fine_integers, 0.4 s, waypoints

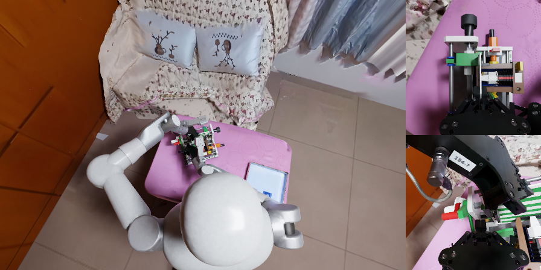R 430 107 168, 81 35 -47, 19 -92 -34, 0. L 484 50 188, 10 -49 -87, -98 -20 0, 3. Camera 46 33 1262, 37 -1 -93, -7 -100 -2
43019,10730,16792,-23968,-26,-13205,0,48446,4953,18760,21356,-17409,5727,321

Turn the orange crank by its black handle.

42834,10813,16716,-23828,-441,-13162,3200,48452,4970,19288,21358,-17408,5740,1679
